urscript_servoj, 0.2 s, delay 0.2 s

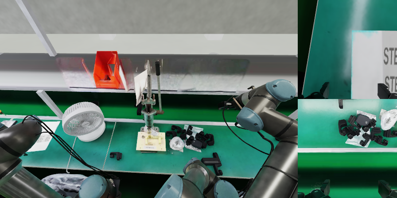R joints 44 -127 111 -95 -69 -42, 375 -387 425, 49 1 -87, 0 100 1, 88. L joints 149 -53 86 -122 -90 140, 240 978 37, 0 0 -100, 99 15 0, 88. Camera -102 28 963, 70 5 -71, 5 -100 -2
servoj([0.7668, -2.2181, 1.9432, -1.6628, -1.2078, -0.7294]) # right
rq_move(0) # right
servoj([2.5945, -0.9326, 1.5004, -2.1361, -1.5695, 2.4469]) # left
rq_move(0) # left

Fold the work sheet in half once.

servoj([2.5969, -0.9231, 1.5118, -2.1541, -1.5699, 2.4498]) # left
